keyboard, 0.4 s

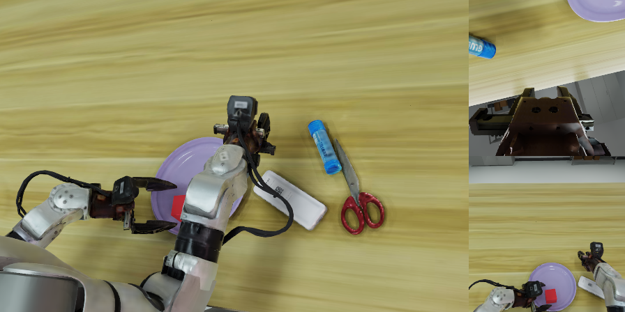R -241 629 435, 7 50 86, -95 -23 21, 27. L -422 682 327, 82 57 7, -9 1 100, 65. Camera 733, -35 81 47, 92 40 0

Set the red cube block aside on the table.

R> f1 x1 L> d10 f9 s2 e1 j1 x1
